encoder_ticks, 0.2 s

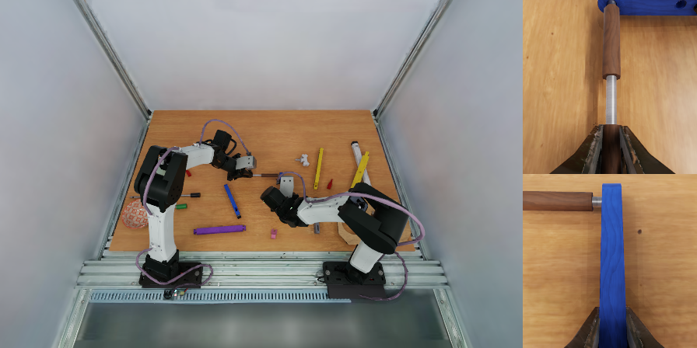R joints 54 100 40 0 35 43, 285 -81 25, 70 -1 -71, 1 -100 1, 14. L joints -19 122 77 -26 41 63, 377 52 33, 0 -70 -71, -100 0 0, 13. Camera -107 4 858, 51 0 -86, 0 -100 0
2665,3187,2509,2047,2449,2537,14,1827,3436,2920,1752,2519,2767,13

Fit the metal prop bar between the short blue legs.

2676,3201,2528,2037,2453,2553,0,1827,3436,2920,1752,2518,2767,0
